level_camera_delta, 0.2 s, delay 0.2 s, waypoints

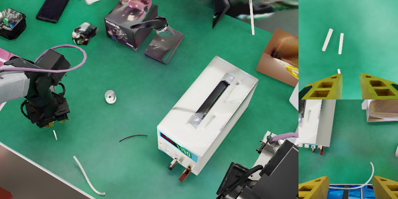R 181 635 171, 24 87 43, 87 0 -49, 52. L -255 908 430, 4 100 3, 94 -5 34, 20. Camera 947, 0 88 48, 100 0 0

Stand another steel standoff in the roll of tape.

R500500500500500500499 L492519486493496501501
